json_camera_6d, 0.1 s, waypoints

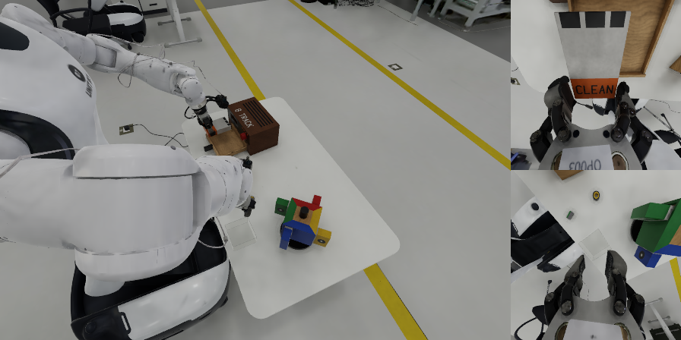R -45 115 773, 7 35 93, 98 16 -13, 38. L -212 -191 1130, 16 54 83, 48 69 -55, 78. Camera 865, 0 -62 -78
{"right": {"position": [-0.045, 0.115, 0.773], "rotation": [0.198, -0.922, 0.333, 0.978, 0.162, -0.133], "gripper": 0.038}, "left": {"position": [-0.212, -0.191, 1.130], "rotation": [0.864, -0.482, 0.145, 0.476, 0.689, -0.546], "gripper": 0.078}}

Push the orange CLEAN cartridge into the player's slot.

{"right": {"position": [-0.045, 0.115, 0.773], "rotation": [0.207, -0.922, 0.326, 0.975, 0.169, -0.142], "gripper": 0.038}, "left": {"position": [-0.202, -0.203, 1.130], "rotation": [0.864, -0.481, 0.150, 0.477, 0.687, -0.548], "gripper": 0.063}}
